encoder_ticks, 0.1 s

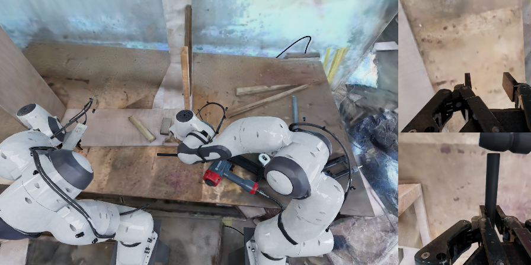R joints 4 17 43 -124 -17 136 -36, 379 106 139, -1 0 -100, -100 -4 1, 15. L joints -6 -10 53 -139 6 130 -41, 316 641 194, 0 -7 -100, -99 15 -1, 46. Camera -116 17 1141, 54 3 -84, 8 -100 1
2098,2241,2542,632,1858,3599,1640,15,1985,1936,2653,471,2121,3525,1584,46

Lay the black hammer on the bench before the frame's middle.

2145,2288,2532,684,1824,3580,1696,0,1999,1936,2667,480,2147,3533,1608,46
